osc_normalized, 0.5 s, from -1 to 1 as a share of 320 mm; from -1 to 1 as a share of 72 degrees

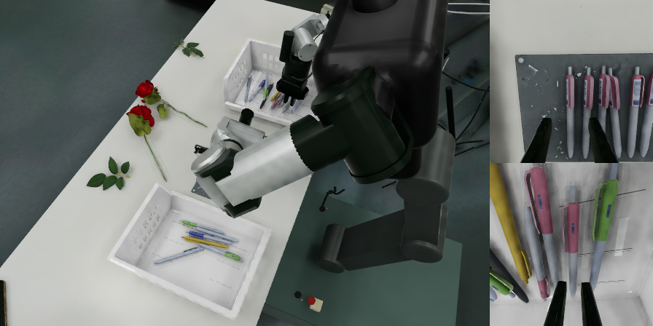R 202 -306 37, 3 17 -99, -98 20 0, 16. L 296 78 40, 20 0 -98, -3 -100 0, 44. Camera 38 609 1007, 19 -52 -84, -94 -35 0

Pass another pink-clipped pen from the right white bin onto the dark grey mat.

[0.000, 0.001, -0.045, -0.001, 0.001, 0.012, 1.00, 0.000, 0.000, 0.000, 0.000, 0.000, 0.000, -0.07]
